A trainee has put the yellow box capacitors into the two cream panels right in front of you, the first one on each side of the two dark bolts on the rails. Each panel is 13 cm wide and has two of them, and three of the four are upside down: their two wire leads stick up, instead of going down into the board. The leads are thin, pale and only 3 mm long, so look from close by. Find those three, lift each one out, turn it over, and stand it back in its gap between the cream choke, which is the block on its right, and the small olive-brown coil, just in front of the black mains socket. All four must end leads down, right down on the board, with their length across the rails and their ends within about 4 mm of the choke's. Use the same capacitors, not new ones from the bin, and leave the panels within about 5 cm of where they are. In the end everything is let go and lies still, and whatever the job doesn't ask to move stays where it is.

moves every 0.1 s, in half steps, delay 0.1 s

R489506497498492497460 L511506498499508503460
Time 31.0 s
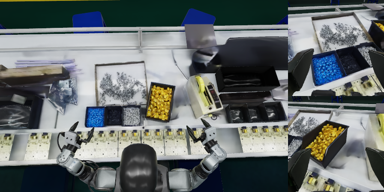C570 R569702294457524587590515541082e560713225 L426711290532525591595498467082e445718226

R478512494499486494460 L522512494496514505460
R462522490497474490469 L539522491494528510470
R452528486496466486488e515486470 L551528488494536513489e489488462
R448534487495460484500e524480470 L557532487493542516500e484482458
R442530488496456486500 L561530489495544515500
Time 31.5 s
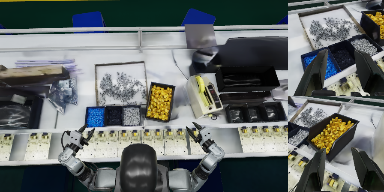C570 R561708292444532576582510556037e561712222 L433716288547533582586502450038e444717223

R441530491497456488500 L559528493496542514500
R446532488496458486500 L555532491494542513500
R452538486495458484500e527478495 L550536487491542517500e472476484
R455540487494460482500e532474500 L546538487491542517500e467470487
R453538488496458486500 L549536489492542514500
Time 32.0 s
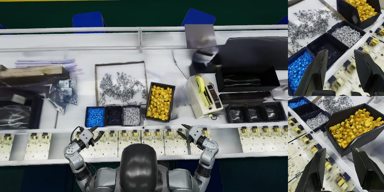C570 R549716289427544553560504580037e566709221 L445723287566545561565507425038e440713220

R453536491496460489500 L549536492494540510500
R459538489496460486500 L543540491494542513500
R462542490495460484500e528478528 L538542489493542516500e467474519
R464544491495460484500e530474531 L536544490491542517500e462468522
R464542491495460487500 L538542489491540512500
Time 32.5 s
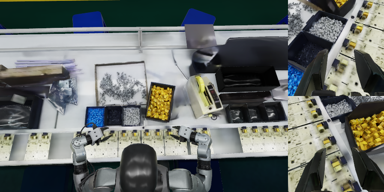C570 R539725287421555526533502594037e570705226 L455731287575556534537507407038e434709222

R472524496497474495500 L527526495496524505500
R481524495498478492500 L519524496497522506500
R486524496497478490500e514482527 L514524496496522509500e481480523
R486522499498478489500e517478532 L514524496496524509500e477476528
R490516499500484496500 L511516496496516505500
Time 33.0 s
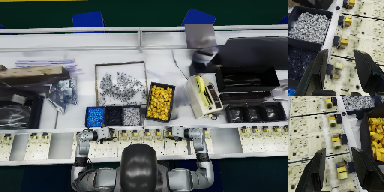C570 R533732285422562508513504599037e573703232 L460738286576562516517504402038e430706228

R486510499500488500500 L513512499498512501500
R490506503502490499500 L510510501499512503500
R491508505501490497500e508486521 L505510501500512504500e490486518
R494508506500490496500e509484523 L503510501500512504500e488482519
R494502506500494500500 L504504502501506502500
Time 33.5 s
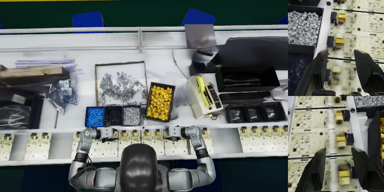C570 R531735284423564499503505600037e574701236 L463741286576565507507502400038e428704232

R491502505501494502500 L508504505502506499500
R494502506502494499500 L505504504501508502500
R495500508e504490514 L503502505501506502500
R500498507e506490510 L499500503e494492506
R501494509 L498496504e495492503
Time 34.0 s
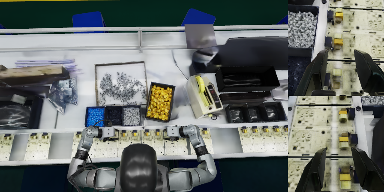C570 R530738283424565495499506600037e575700238 L465743285575566502503501400038e428703234

R497490511 L499494505
R498490513 L501492509
R498488513 L500492507
R501492509 L500494507
R501494506 L499494505
